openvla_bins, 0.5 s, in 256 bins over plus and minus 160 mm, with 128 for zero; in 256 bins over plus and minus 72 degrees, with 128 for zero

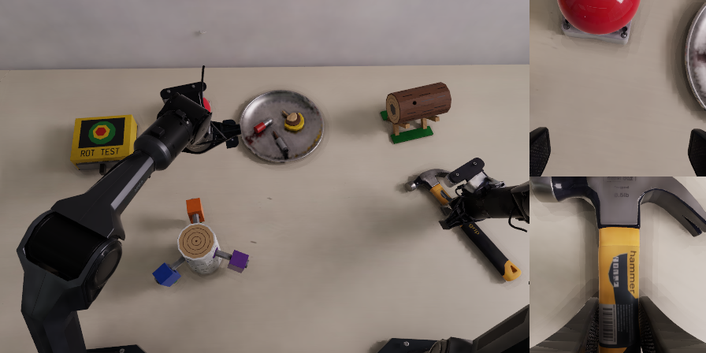R 409 65 920, -20 12 97, 85 -48 23, 25. L -128 -69 864, -4 10 99, 99 -16 5, 95. Camera 876, 0 -43 -90

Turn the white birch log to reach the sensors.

114 114 118 128 126 125 18 132 166 104 121 131 128 245
